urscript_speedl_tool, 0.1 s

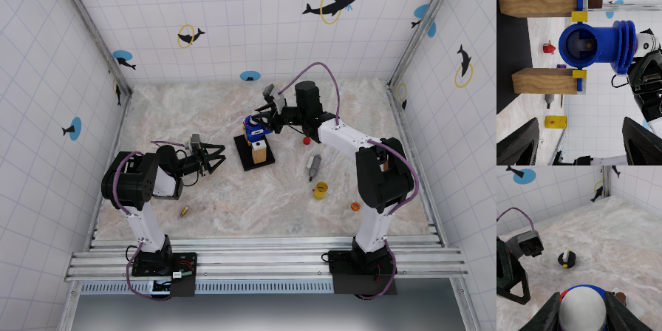R -5 732 598, -90 30 30, 37 17 91, 31. L -126 823 513, 91 6 41, 6 -100 2, 59. Camera 945, -4 87 49, 100 4 0

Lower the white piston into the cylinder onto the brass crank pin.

speedl(in_tool([-0.024, 0.005, 0.007, -0.01, -0.07, 0.01]), a=5) # right
rq_move(189) # right
speedl(in_tool([0.000, 0.000, 0.000, 0.00, 0.00, 0.00]), a=5) # left
rq_move(91) # left
